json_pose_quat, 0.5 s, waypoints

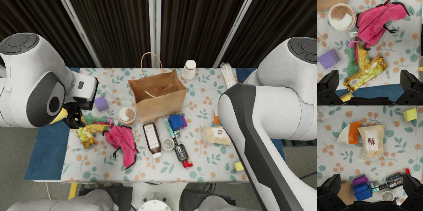R 337 -252 305, 2 1 -100, -100 3 -2, 85. L 322 252 290, -4 0 -100, -100 2 4, 85. Camera 115 -19 878, 38 3 -92, 5 -100 -1
{"right": {"position": [0.337, -0.252, 0.305], "rotation": [0.010, -0.697, 0.717, -0.005], "gripper": 0.085}, "left": {"position": [0.322, 0.252, 0.290], "rotation": [0.014, 0.701, -0.713, -0.017], "gripper": 0.085}}

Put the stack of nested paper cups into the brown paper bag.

{"right": {"position": [0.412, -0.229, 0.283], "rotation": [-0.001, -0.768, 0.640, 0.002]}}
